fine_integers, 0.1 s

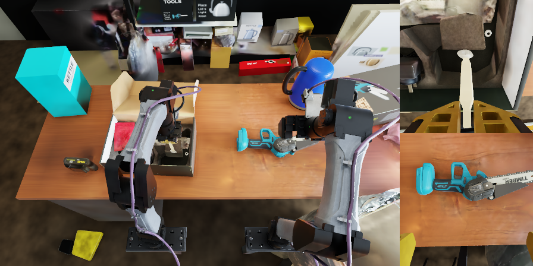R 276 -256 304, 45 1 -89, -2 -100 -2, 93. L 308 161 180, -2 -1 -100, -5 -100 1, 7. Camera -83 35 923, 49 2 -87, 0 -100 -2
27552,-25624,30450,-30448,391,-7224,9300,30847,16054,18035,31347,-773,-237,663

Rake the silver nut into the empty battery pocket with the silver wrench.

27546,-25620,30466,-30445,396,-7230,9300,31803,16362,17095,31534,-775,-299,490
